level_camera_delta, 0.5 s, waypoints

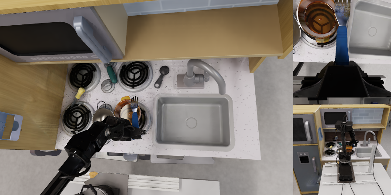R -145 578 51, 21 98 2, 97 -21 9, 24. Camera 767, -18 95 26, 98 18 0

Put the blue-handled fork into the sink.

R595590528500596500476
